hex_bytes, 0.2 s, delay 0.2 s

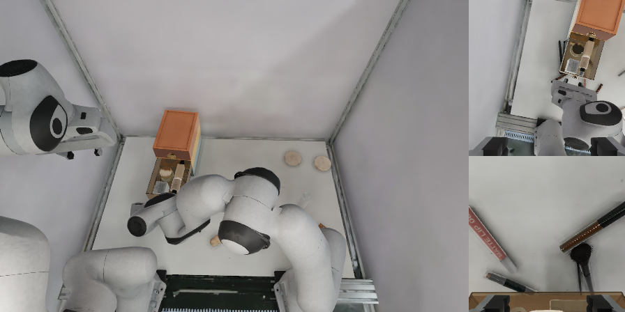R -279 1072 463, 6 80 60, -100 0 10, 56. L -396 608 415, 0 100 0, 98 0 17, 61. Camera 1181, 2 83 56, 100 -2 0

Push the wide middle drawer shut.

7477FD890800800800480800800800800800800335
